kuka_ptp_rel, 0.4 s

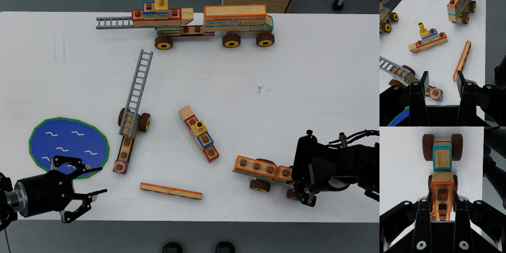R joints 100 -56 -34 111 -112 32 22, 282 -219 128, 8 25 -96, -96 27 -1, 32. L joints -80 80 32 -107 -53 -24 29, 268 218 175, 28 -77 -58, -96 -21 -18, 45. Camera 166 21 1005, 26 0 -97, -1 -100 0

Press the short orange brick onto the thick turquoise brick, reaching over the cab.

R: PTP_REL {A1 -0.20, A2 0.48, A3 0.33, A4 0.59, A5 0.83, A6 0.54, A7 -1.18}
R: GRIP(0.3)
L: GRIP(46.4)
